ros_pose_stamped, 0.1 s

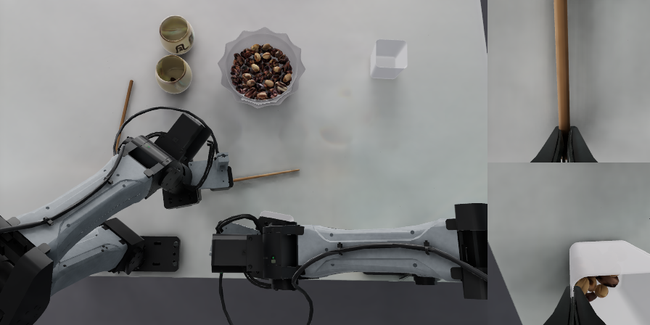R 16 3 60, 10 8 -99, 98 -17 9, 2. L 136 161 20, 1 -12 -99, -98 -17 1, 6. Camera -14 12 872, 23 5 -97, 1 -100 -4
right_pose: {position: {x: 0.0163, y: 0.0027, z: 0.0597}, orientation: {x: 0.763, y: 0.643, z: 0.064, w: 0.004}}
right_gripper: {position: 0.0019}
left_pose: {position: {x: 0.1357, y: 0.1610, z: 0.0199}, orientation: {x: 0.765, y: -0.641, z: 0.043, w: 0.043}}
left_gripper: {position: 0.0065}

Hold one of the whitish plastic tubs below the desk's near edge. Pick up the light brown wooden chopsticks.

right_pose: {position: {x: 0.0127, y: -0.0027, z: 0.0568}, orientation: {x: 0.764, y: 0.643, z: 0.054, w: -0.004}}
right_gripper: {position: 0.0000}
left_pose: {position: {x: 0.1358, y: 0.1609, z: 0.0200}, orientation: {x: 0.765, y: -0.641, z: 0.044, w: 0.043}}
left_gripper: {position: 0.0018}
